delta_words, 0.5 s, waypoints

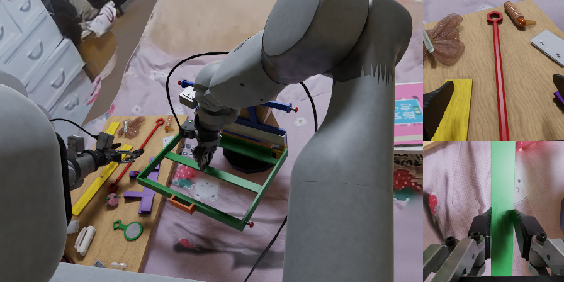R -175 704 538, -28 96 4, 51 11 85, 24. L -448 773 710, 36 61 71, 90 -1 -45, 95. Camera 860, -16 74 66, 98 22 0

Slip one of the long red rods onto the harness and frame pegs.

R right 1 down 13 tipaway 0 close 24 L right 0 tipaway 0 open 1
